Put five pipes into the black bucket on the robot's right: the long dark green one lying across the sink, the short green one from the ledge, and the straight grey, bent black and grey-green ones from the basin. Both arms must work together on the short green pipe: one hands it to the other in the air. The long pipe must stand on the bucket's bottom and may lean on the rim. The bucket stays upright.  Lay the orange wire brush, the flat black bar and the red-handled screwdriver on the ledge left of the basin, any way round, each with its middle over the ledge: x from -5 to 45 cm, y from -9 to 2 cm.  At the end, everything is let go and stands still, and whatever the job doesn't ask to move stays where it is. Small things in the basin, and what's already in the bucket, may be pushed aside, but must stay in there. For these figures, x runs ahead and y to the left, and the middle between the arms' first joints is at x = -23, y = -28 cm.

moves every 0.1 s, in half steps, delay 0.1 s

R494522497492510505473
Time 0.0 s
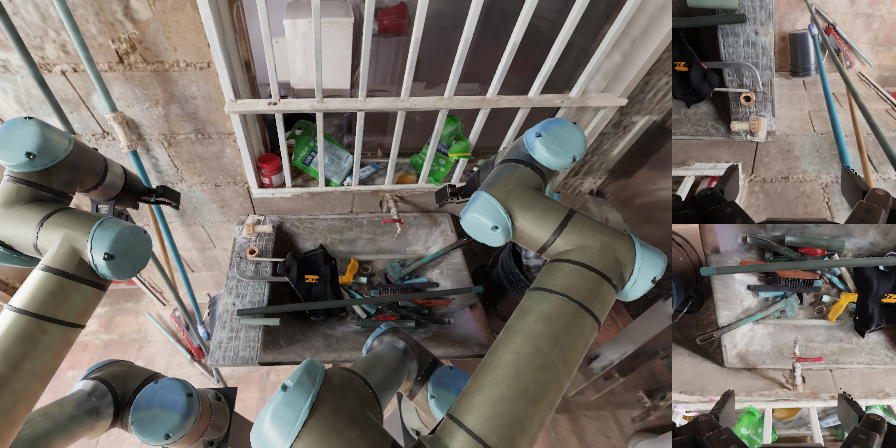C550 R576631378496588547400498495087 L398629373498588547400500496087

R487544493487520511473
R477576488476536520473
R472592485472544525488
R468606483467552527500
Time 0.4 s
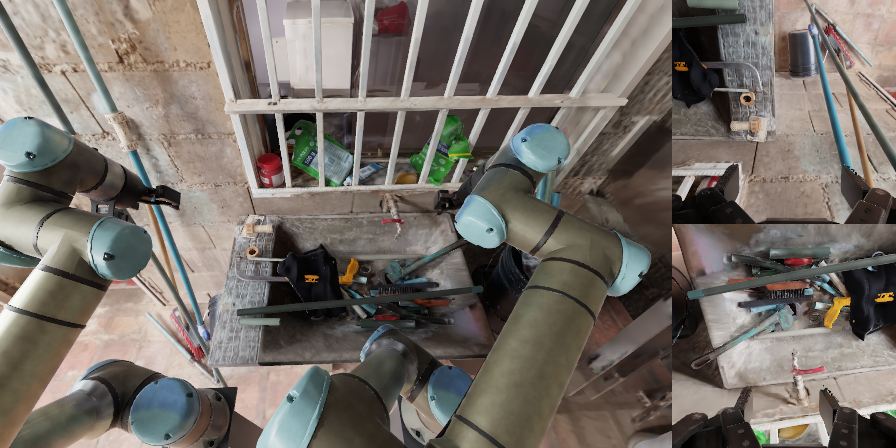C550 R572642376494593537402489514060 L398629373498588547400500496087

R468610483467552527500
R466612483465554528500
R466612483465554528500
R464610481465554528500
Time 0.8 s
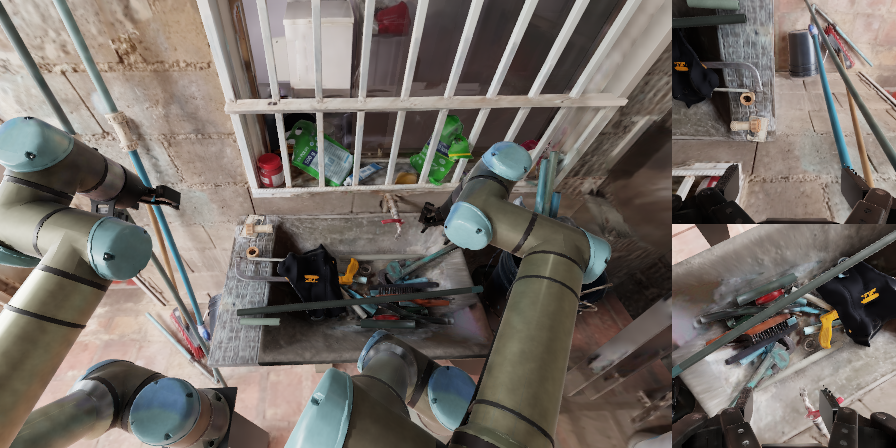C550 R566662373487597519415479549060 L398629373498588547400500496087

R466610481465554530500
R464610481465554530500
R464610483465554530500
R464610483465554530500
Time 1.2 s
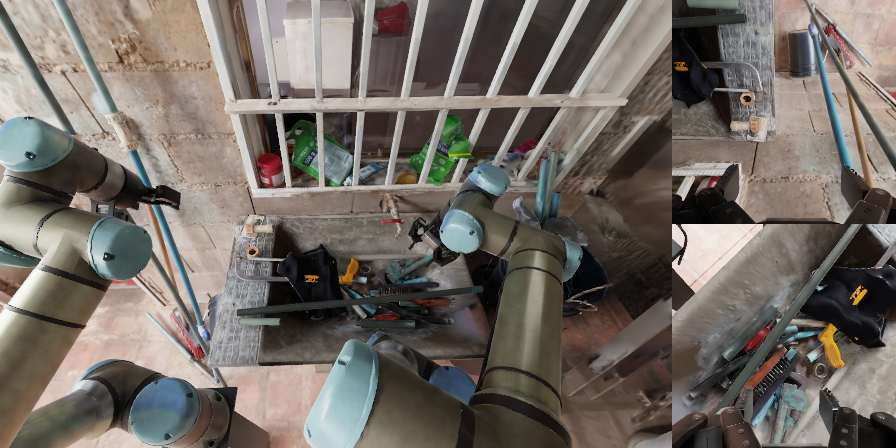C550 R560682370473596504441481578060 L398629373498588547400500496087

R464610483465554530500
R466608485467552527500
R468604485467550527500
R475586488472542523500
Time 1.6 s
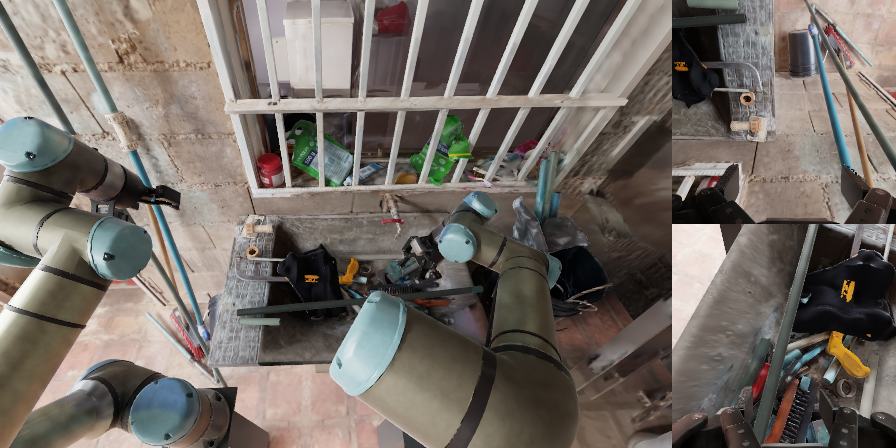C550 R554702367456590495473492596060 L398629373498588547400500496087

R479570490478536518500
R488536497489518509500
R494516499494508505500
hold
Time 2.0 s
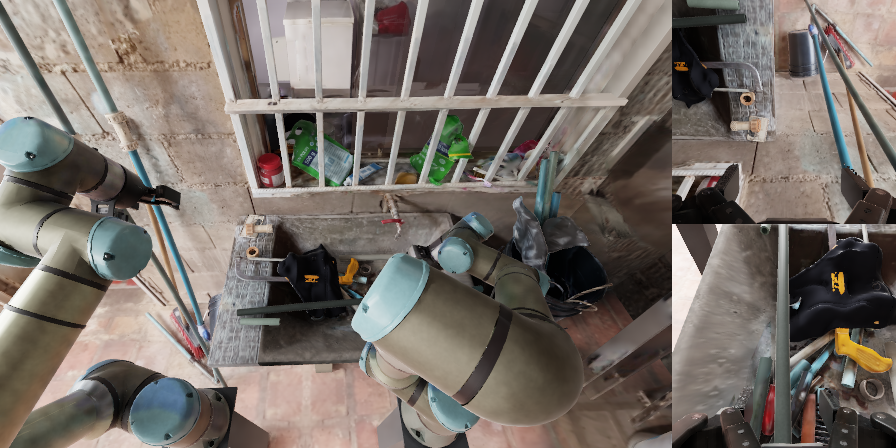C550 R551711366448585494488500599060 L398629373498588547400500496087

hold
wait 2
R488522497
R476544496
R457574492
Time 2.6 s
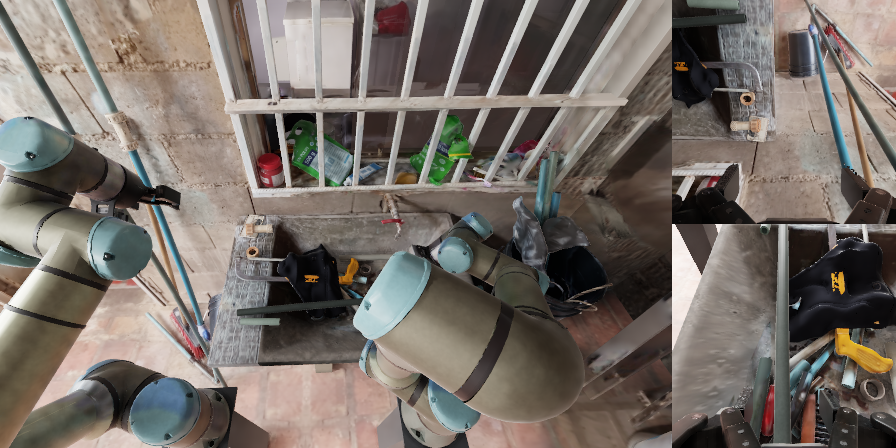C550 R549714365448585493488500599060 L398629373498588547400500496087

R451584493500502500500
R451582491
R459570494
R471548495
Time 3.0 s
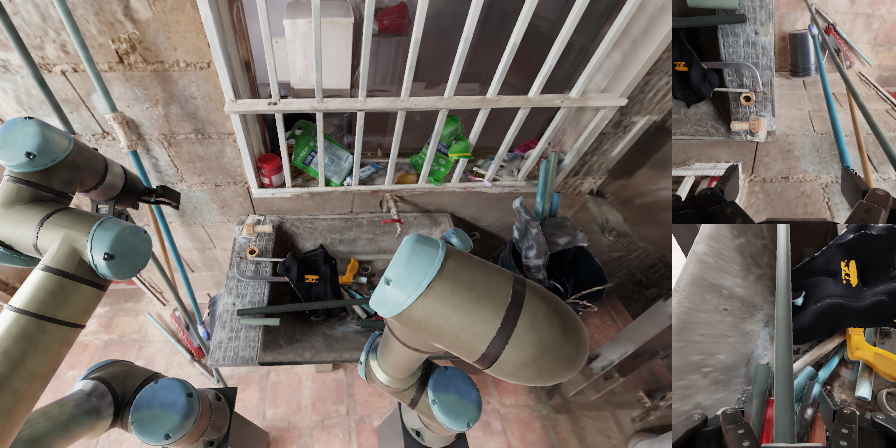C550 R542727364448585494489500599060 L398629373498588547400500496087

R478534496
R486522497
R486522499
R492514499
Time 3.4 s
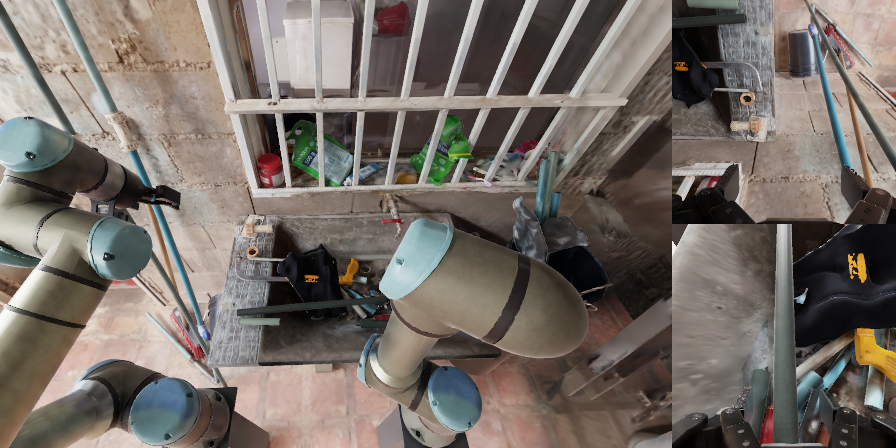C550 R538733364448585494489500599060 L398629373498588547400500496087

R496506498
hold
hold
hold
R500500500500500500460 L500500500500500500463
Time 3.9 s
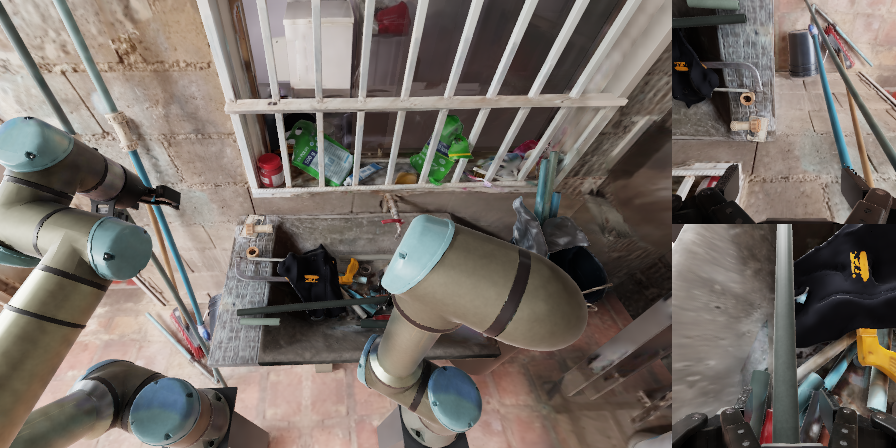C550 R537734364448585494489500599060 L398629373498588547400500496087

R500500500500500500460 L500500500500500500463
R500498500500500500460 L500500500500500500463
R500498500500500500460 L500500500500500500480
R500498500500500500470
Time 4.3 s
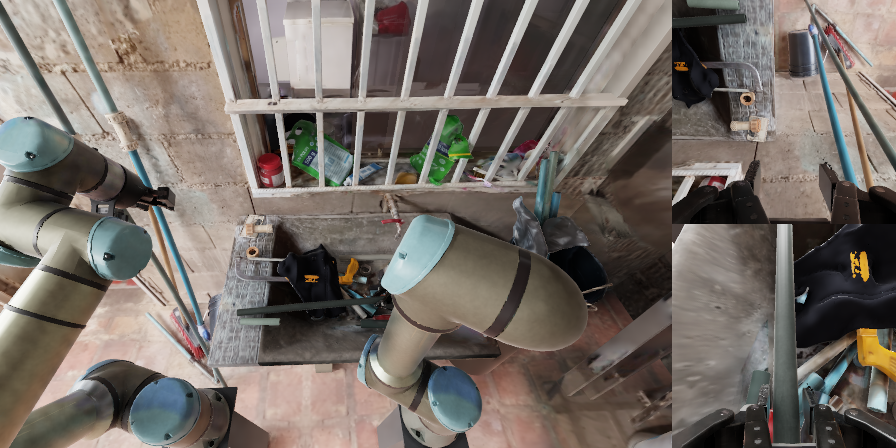C550 R537734363448585494489501599022 L398629373498588547400500496050

R500500500502500500478
R500500500502500500478
R500500500500500500478
R500468502
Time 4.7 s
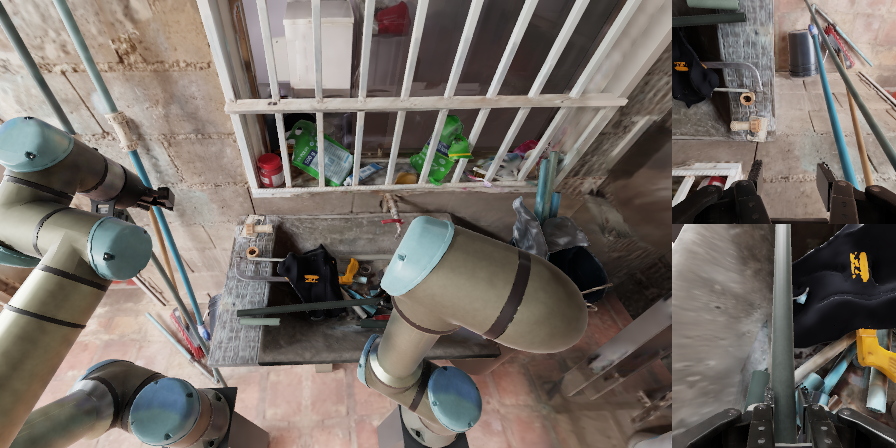C550 R537734363448585494489500599022 L398629373498588547400500496050

R500438500
R506392501504500498490
R510372501504498496490
R523352506507496489490
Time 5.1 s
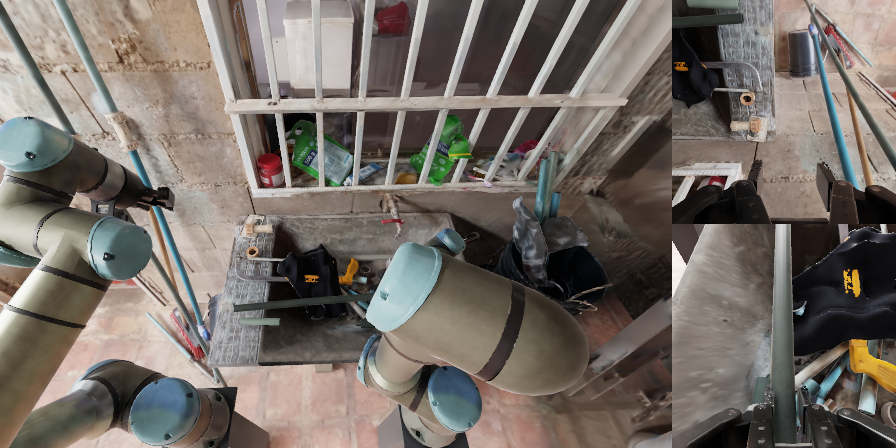C550 R538718364449586494489500599022 L398629373498588547400500496050

R529350505509494485490
R543352506512492479490
R551354505514490477490
R561358508515488472490 L508514495498508502500
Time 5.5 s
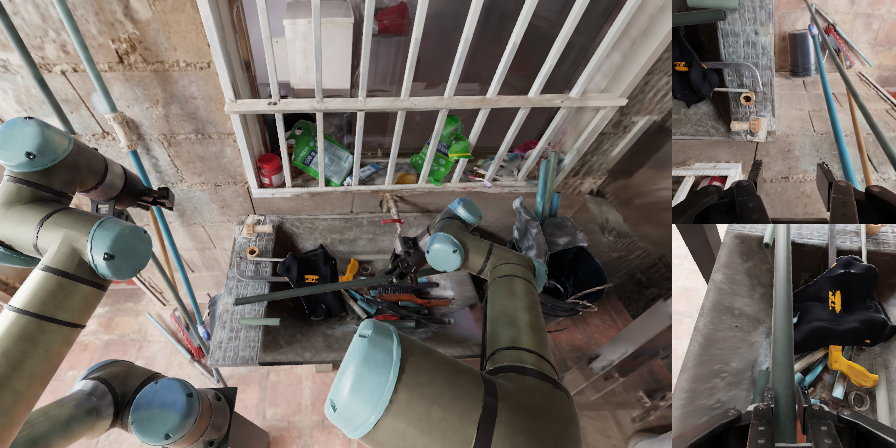C550 R545691365459591498484495599022 L398629373498588547400500496050

R563358508515488472490 L515528490496516504500
R567360509517486470490 L526548481493528507500
R569360509517486470490 L530556479493534507500
R576366513517486468490 L538570474491542509500
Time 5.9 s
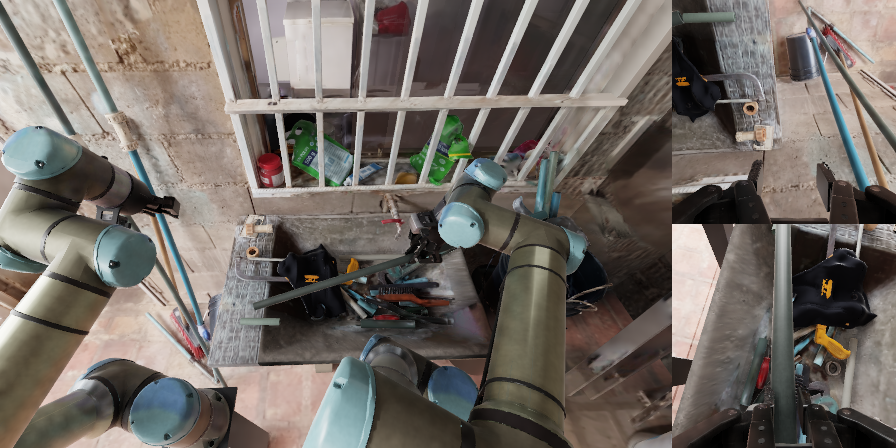C550 R557666366476597505474489596022 L401637370501590544401497510050

R582368514517488466490 L541576472489544511500
R592376515519486466490 L543580470487546511500
R598378514521486466490 L543580468487548511500
R606386518519484466490 L541580468489548511500
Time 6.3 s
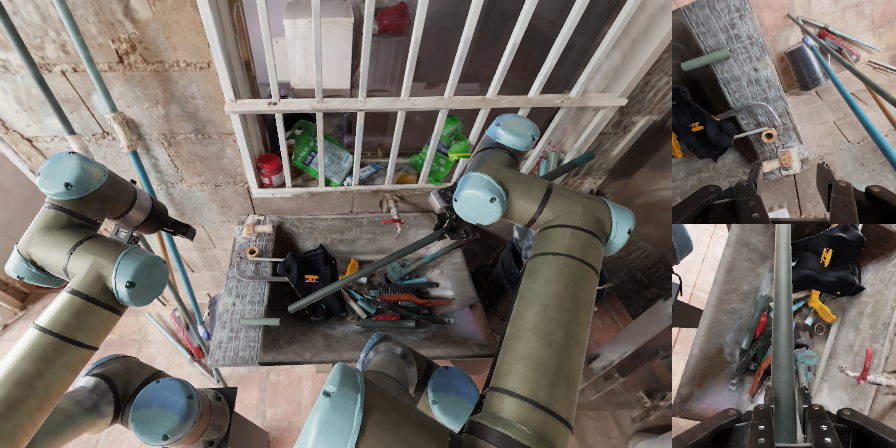C550 R572643369496599514463485592022 L409651365507593536408492538050

R612388519521486464490 L543580470489548511500
R621398522520484462490 L543580470489548511500
R625406522520484462490 L543580470487548511500
R631414525520484462490 L543582470489548511500
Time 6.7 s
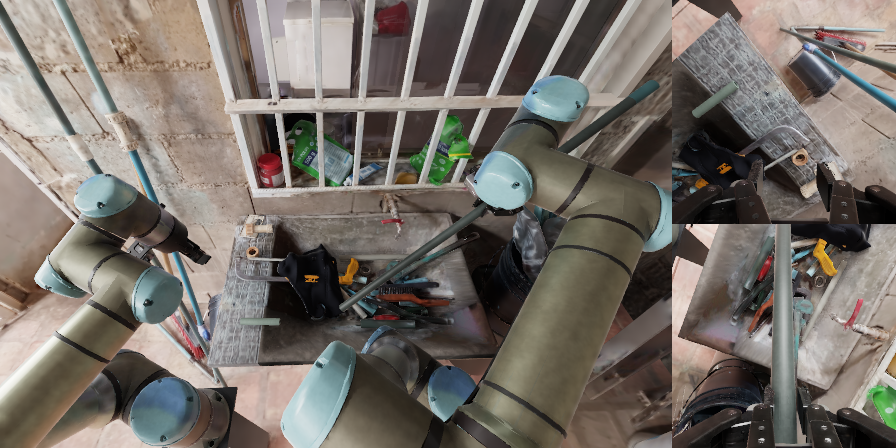C550 R593624373517595527451484586022 L417665359509596527424490564050

R635420525521486464490 L541582470489546511500
R637424527521486464490 L543582470489548511500
R637426527520484462490 L543580470487548511500
R639426526520484462490 L543582470487548511500
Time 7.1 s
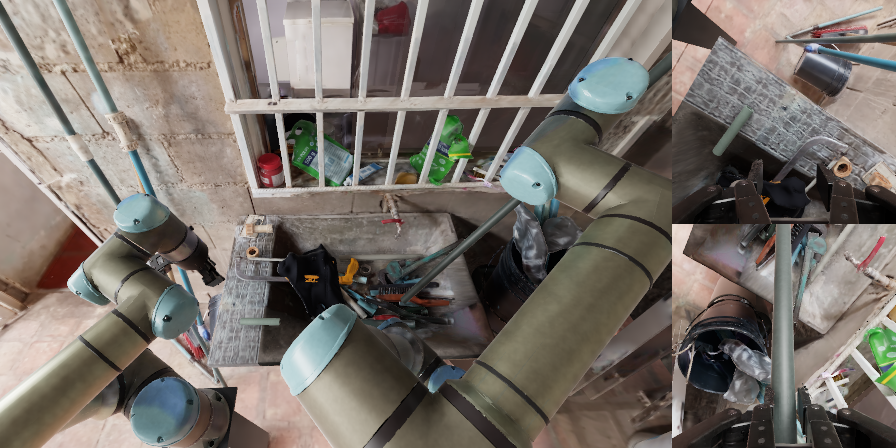C550 R618610377534584541440486579022 L424680354509598517447490584050

R639428526520484462490 L541582468487546511500
R639428526519484464490 L541582468487548511500
R637426527518484462490 L541580470487548511500
R635428525519484464490 L539576472489544509500
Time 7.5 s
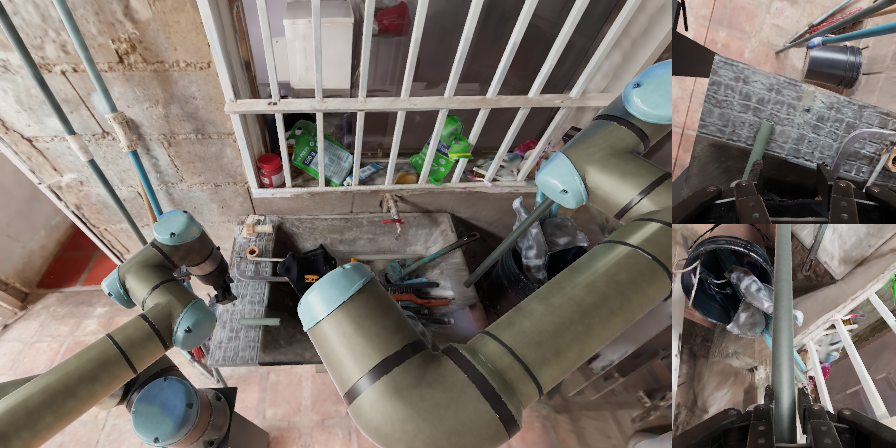C550 R643596382547569555429492570022 L431694348506600507475495597050

R631430525521486464490 L536570474491540509500
R611440521517488470490 L528556479493532507500
R590450517514490475490 L523544484493526507500
R547474507507494487490 L511524491496514504500
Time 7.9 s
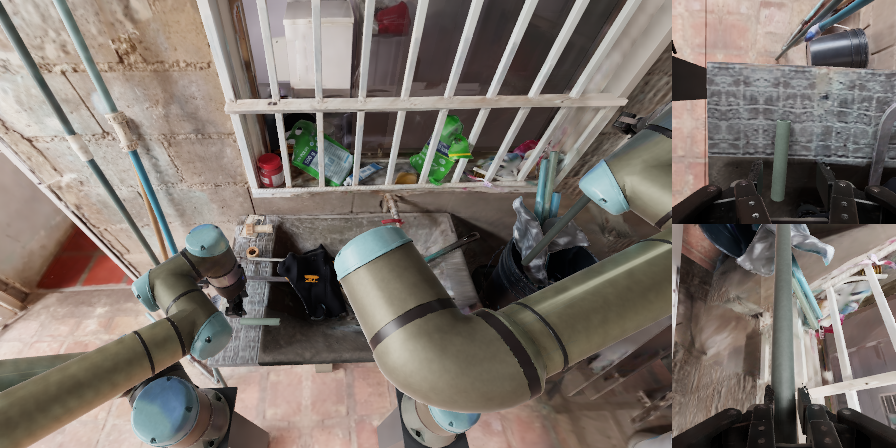C550 R664586386554552566423499564022 L437705345502600501496499600050

R520488502503496494490 L506512495498506502500
hold
hold
hold
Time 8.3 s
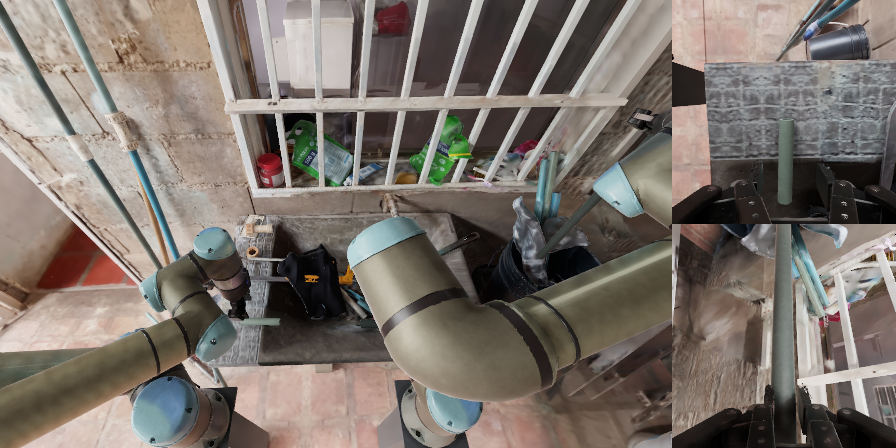C550 R666584386555550567422500563022 L438706344501600500499500600050

hold
R500532500 L504514500
R500564502 L510530499
R500608502 L516552498500502500500
R500624502 L518562498
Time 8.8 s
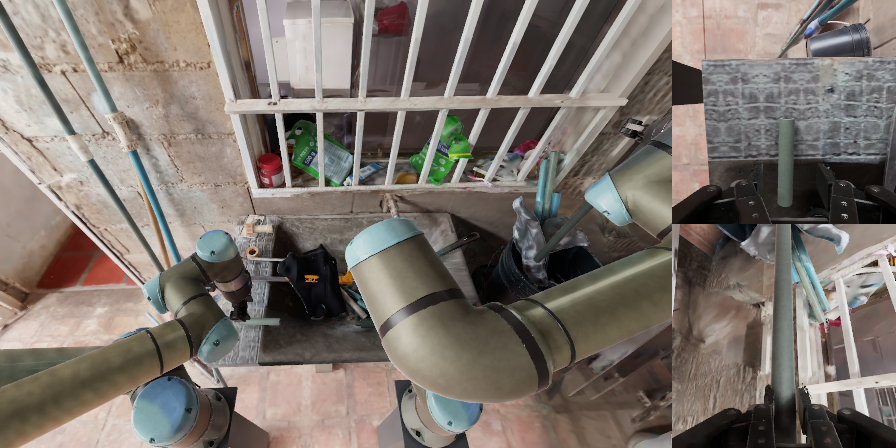C550 R666594387555550567422501563022 L439711344501600500499500600050

R500642500500498500490 L514568499
R500642502 L510566499
R500644502 L504558500
R500644502500498500490 L502552500
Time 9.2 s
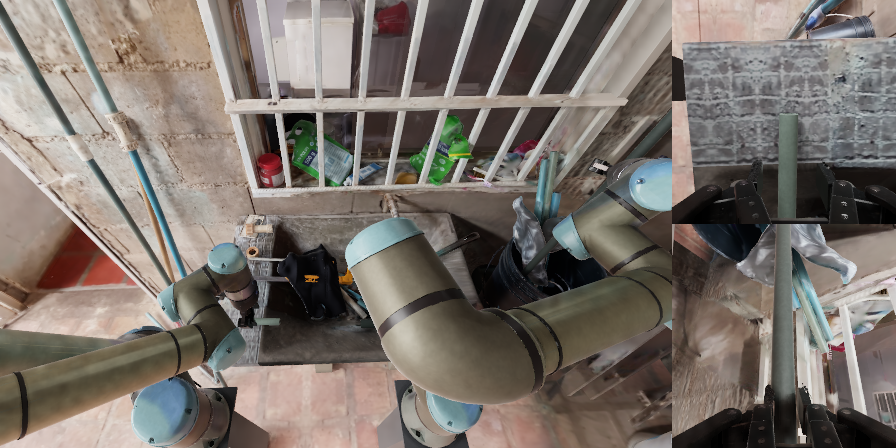C550 R666616387554550568422501562022 L441722344501600500500500600050

R500644502 L500538500
R500644502500496500490 L500530500
R497638508498496500490 L500520500
R493634513496496498490 L500518500
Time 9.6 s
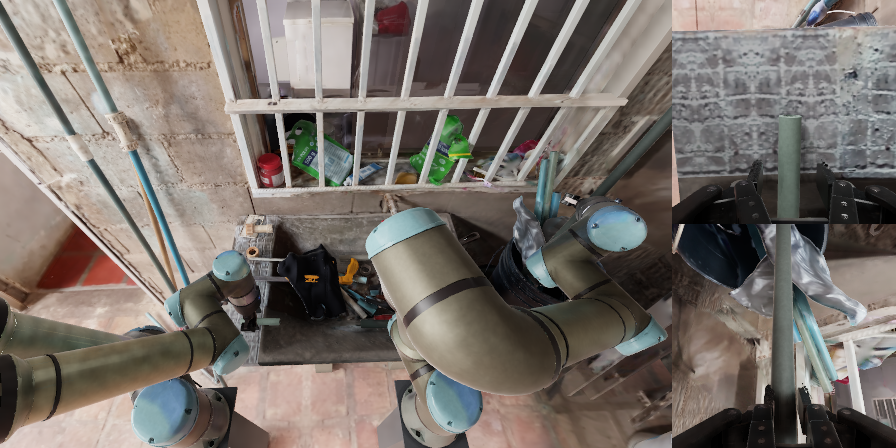C550 R666645387553550569421501561022 L441729344501600500500500600050

R488616523494498499490 L500516500
R486606525494498497490 L500516500
R481592534494498497490 L500510500
R479592536491498495490
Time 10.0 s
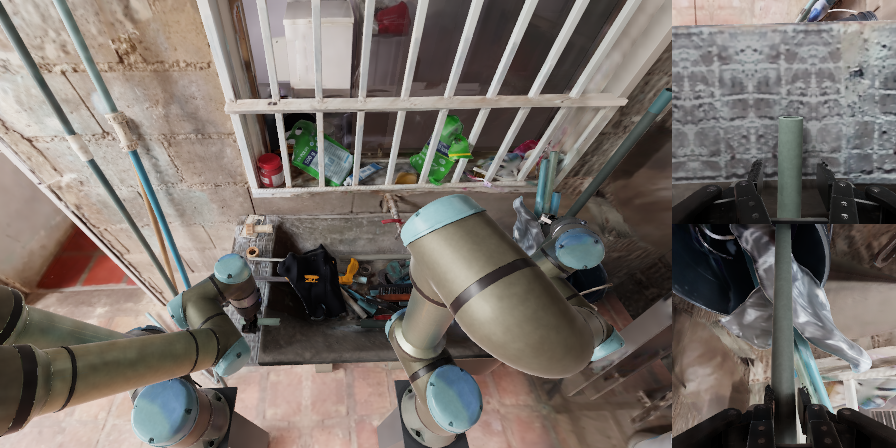C550 R664665391553551567420505560022 L441732344501600500500500600050

R476588541491498495490
R478588540491498493490
R481568532493498495490
R486550523494498497490
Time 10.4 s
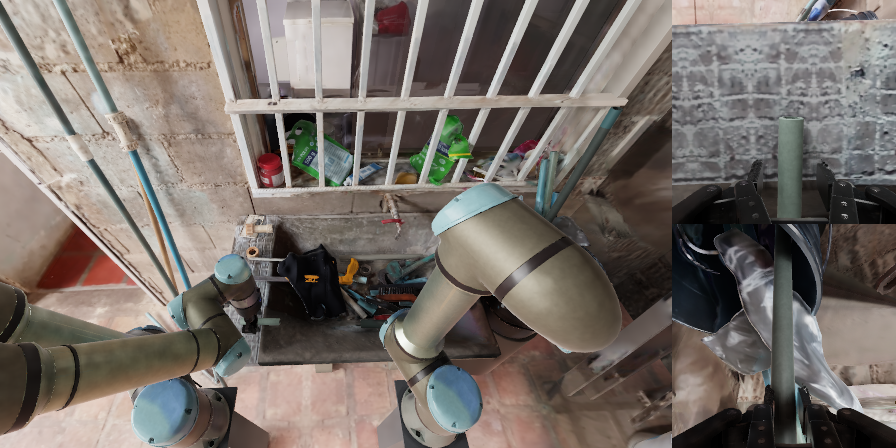C550 R660680398554553565419511558022 L441732344501600500500500600050

R491532515
R493528513
R495522511498500498490
R493522511
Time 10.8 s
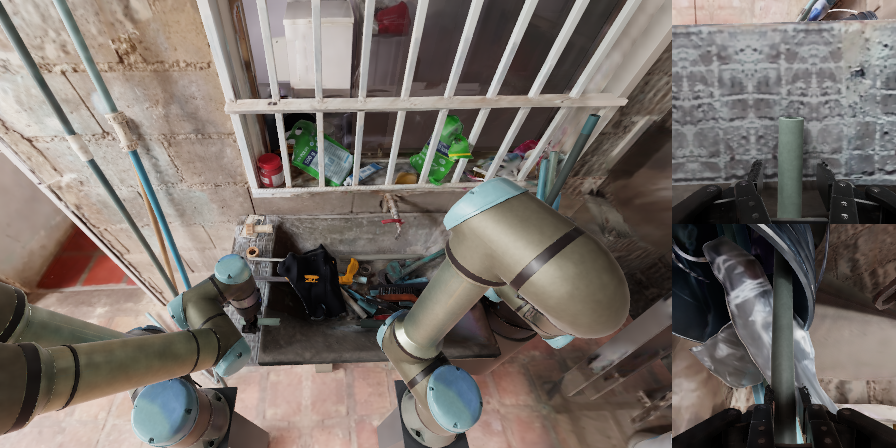C550 R659685401554553565419512558022 L441732344501600500500500600050

R493524511496498498490
R493522511
R497514508
R498506504
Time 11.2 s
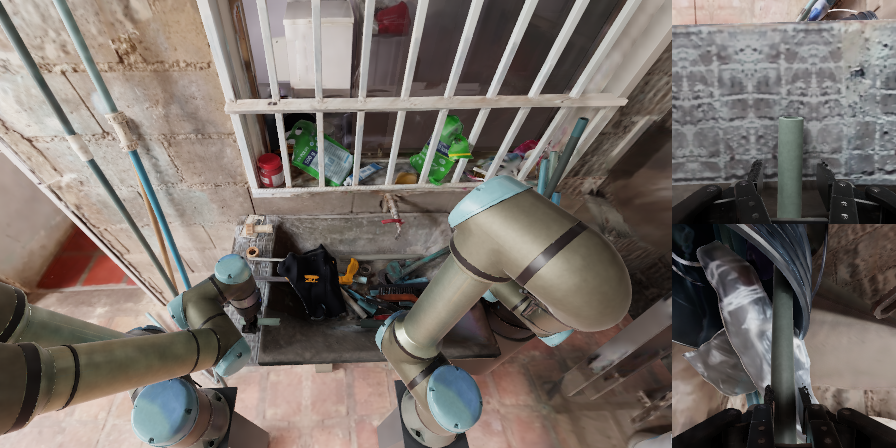C550 R658688402554554564419514557022 L441732344501600500500500600050

hold
hold
hold
R500500502500500500524 L500500500500502500460
R500500500500500500524 L500500500500502500460
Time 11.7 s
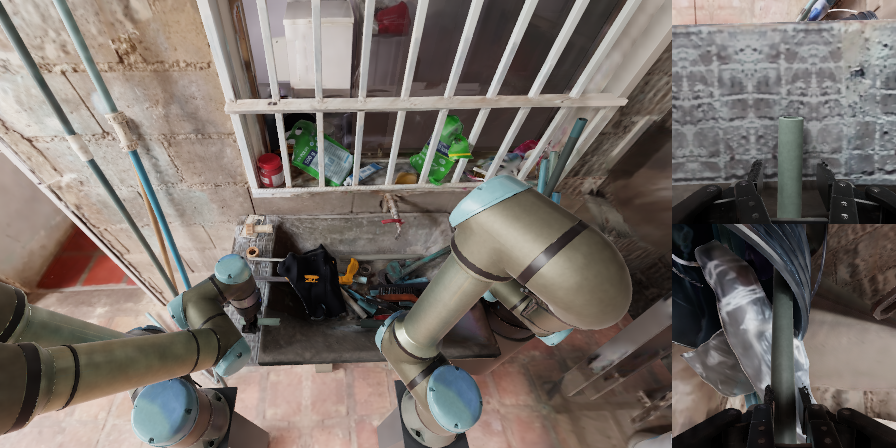C550 R658688402554554564419514557022 L441732344501600500500500600050

R500500500500500498524 L500498500500502500460
R500500500500500500517 L500498500500500500466
R484486483500500500505 L500498500500500500478
R469472467 L500500500500500500478
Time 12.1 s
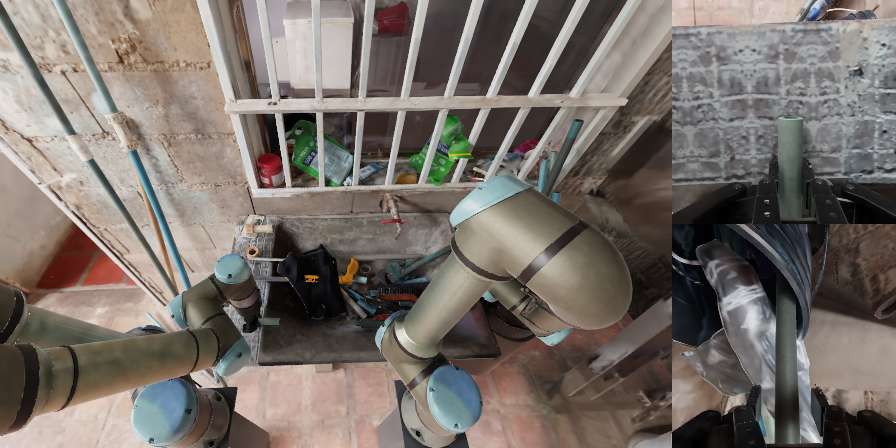C550 R657688402554554564419514557046 L441731344501600500501500600021

R444446441498502502500 L498468498500500500478
R433436430497504506500 L494436499
R409428433490510521500 L498388504500500498490
R400428446485516534500 L503366508500500496490
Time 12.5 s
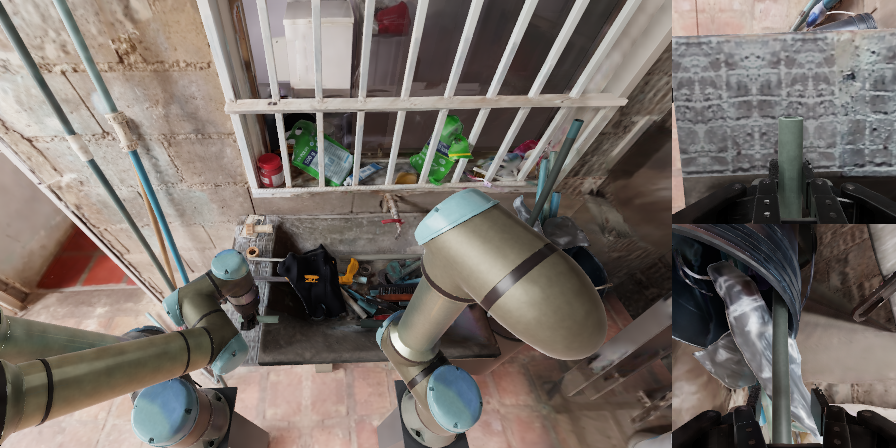C550 R646678391553558562420511558046 L440722344500600500501500600021

R395436470478522546500 L547368526501500488490
R402446488475526551500 L586392540502498480490
R408456501473526555500 L624424554499498474490
R410458503473526555500 L634436557499498472490
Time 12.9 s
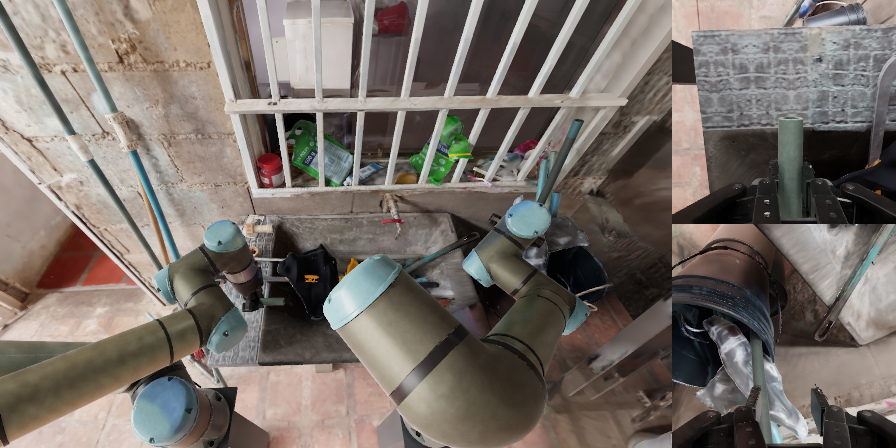C550 R627668387538581544428497569046 L453701350511599501500499600021

R410460505475526555500 L640446558499500472490
R408460505473526555500 L640444558501498472490
R408460505473526555500 L640446558501498472490
R408458505473526557500 L640444558501498472490
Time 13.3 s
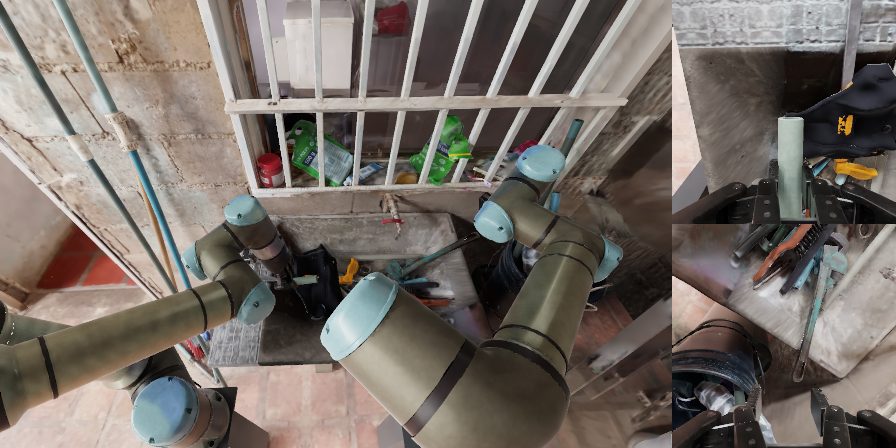C550 R611661388512596524444487582046 L479691361529596501499499600021

R408460507473526555500 L640446558499498472490
R408458507473526557500 L642444558499498470490
R408458507473526555500 L640446558499498470490
R410458505475526557500 L640444558501500472490
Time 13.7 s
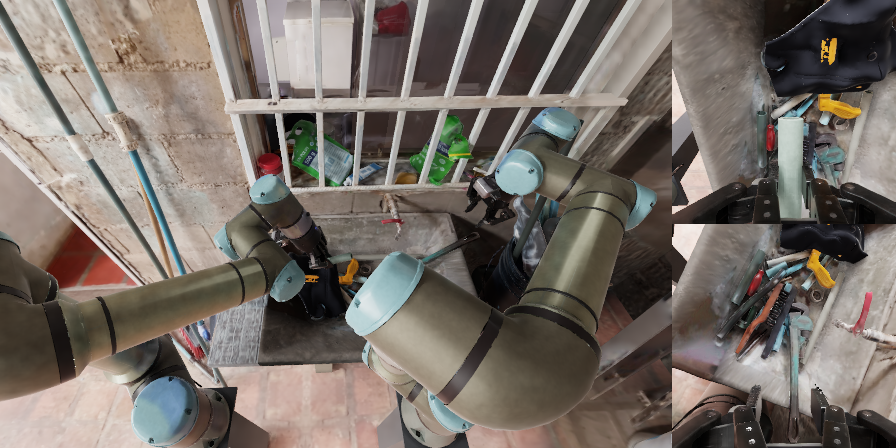C550 R594653388480598508463485592046 L504680371546589501498500600021

R408458507475526555500 L641444560501500472490
R408458507473526557500 L640444558501498472490
R412458507473526553500 L638446559499498472490
R414460506475526553500 L636448555499498474490
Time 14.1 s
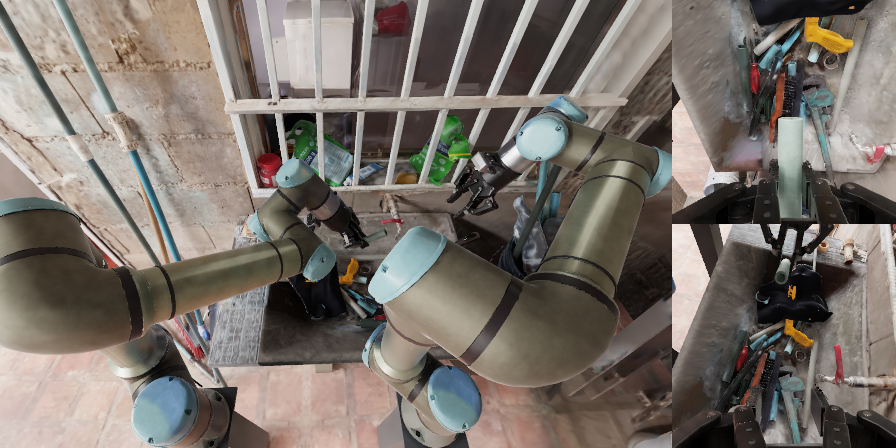C550 R577646389448585499484492598046 L530670382561579502497500600021

R430466507480522542500 L613456549500500478490
R442472506483516536500 L592466537500498480490
R472484503492508519500 L548482521501500490490
R488494501497504508500 L523494508
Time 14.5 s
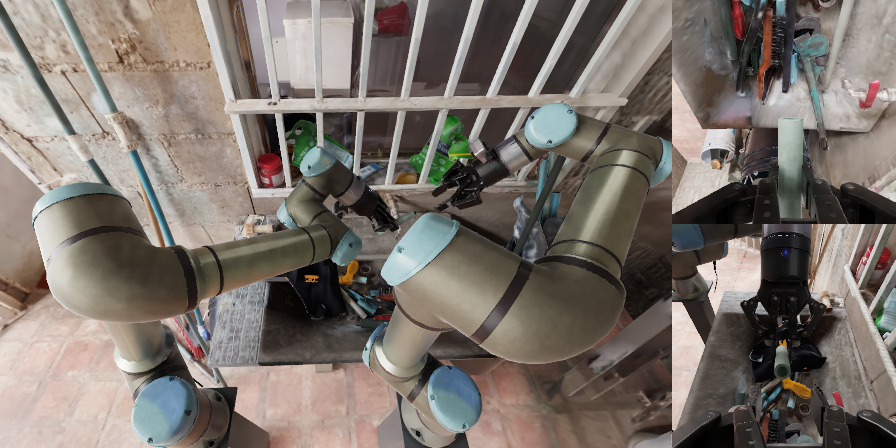C550 R566641390429571497496500600046 L547663390571571503496500600021

hold
hold
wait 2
R486518501
R472536501
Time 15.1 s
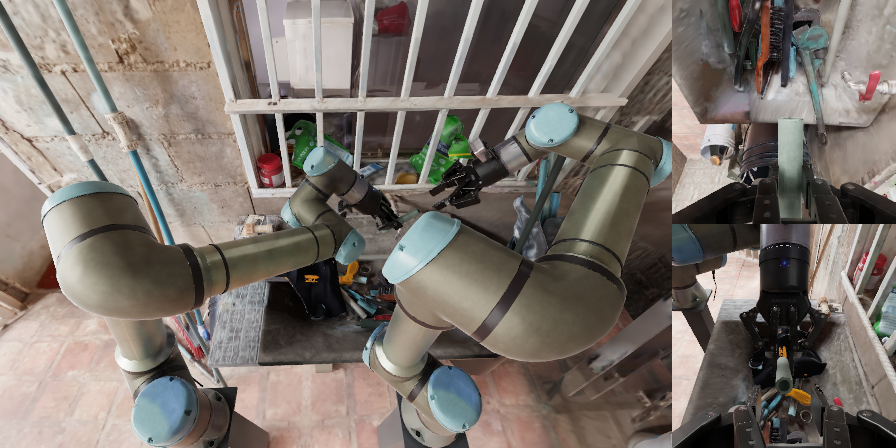C550 R566641390429571497496500600046 L547663390570571503496500600021

R462546498
R466540497
R468534499
R470532499
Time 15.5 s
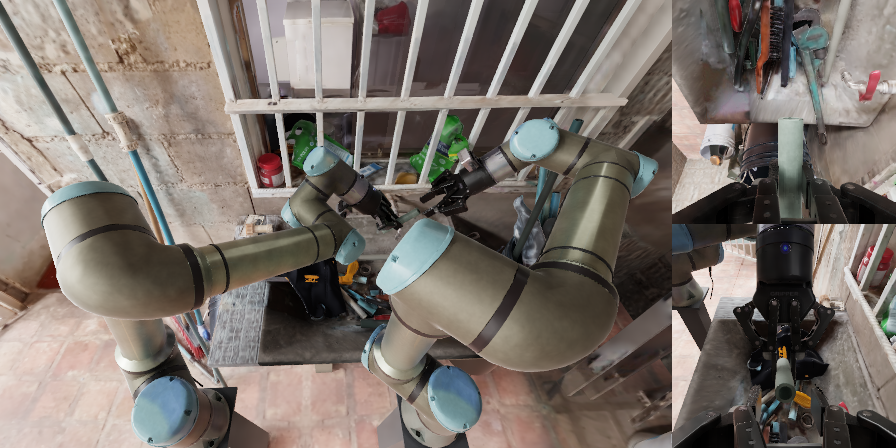C550 R560649390429571497496500600046 L547663390570571503496500600021

R470528499
R472526499
R482516500
R492508499
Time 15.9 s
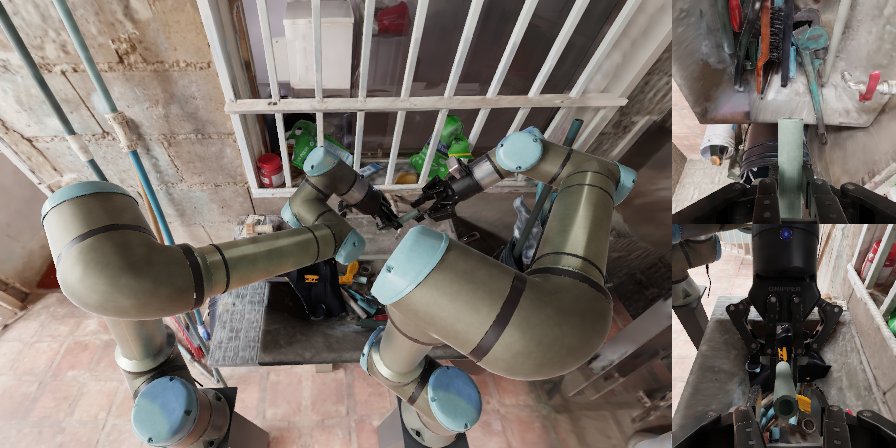C550 R555654390429571497496500600046 L547663390570571503496500600021

hold
hold
R500500500500500500460
R500500500500500500460
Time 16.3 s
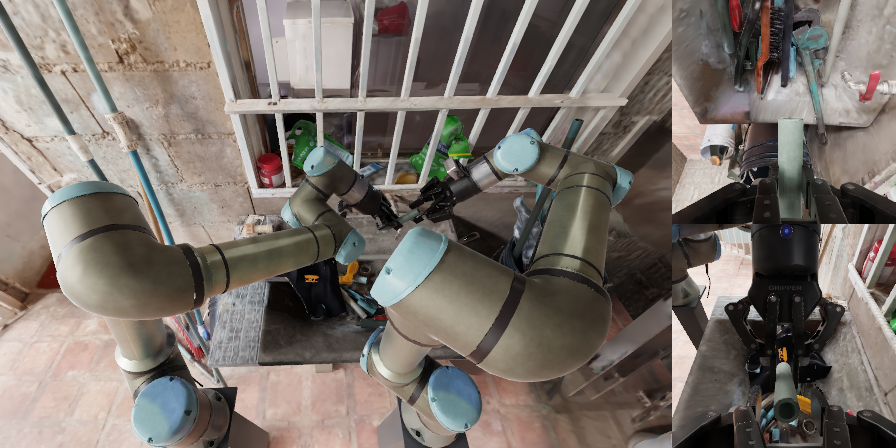C550 R555654390429571497496500600046 L547663390570571503496500600021

R500498500500500500460
R500498500500500500470
R500498500500500500479
R500498500500500500479
